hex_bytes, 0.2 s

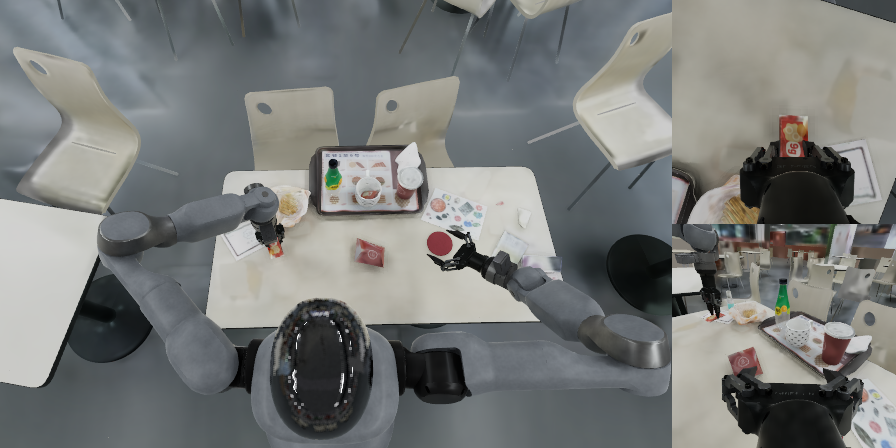R 322 1187 395, -67 47 58, 65 0 76, 101. L -201 1307 424, 2 100 -8, -94 0 -33, 35. Camera 1363, 1 93 36, 100 -1 0

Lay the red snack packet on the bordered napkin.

80080080080080080000178D9157FA82A80F63DB68
